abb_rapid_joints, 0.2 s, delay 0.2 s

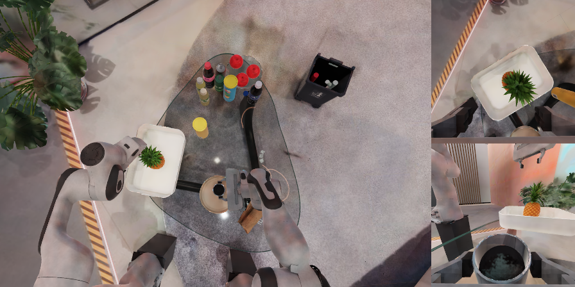R joints -13 34 18 -125 67 110 -109, 457 -45 94, -23 92 -30, 97 24 -1, 61. L joints 9 -5 1 -127 0 121 -5, 506 336 319, 0 0 -100, 86 -51 0, 78. Camera 499 -32 1234, 16 5 -99, 19 -98 -2
T_ROB_R: MoveAbsJ [-13.2,34.1,17.6,-124.8,66.6,109.9,-109.0], vmax, fine, tool0;
T_ROB_R: g_MoveTo 61.3;
T_ROB_L: MoveAbsJ [9.5,-5.1,0.6,-126.6,0.1,121.5,-4.9], vmax, fine, tool0;
T_ROB_L: g_MoveTo 78.0;

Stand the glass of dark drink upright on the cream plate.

T_ROB_R: MoveAbsJ [-13.2,34.9,17.7,-126.4,66.8,111.2,-111.4], vmax, fine, tool0;
T_ROB_R: g_MoveTo 57.3;
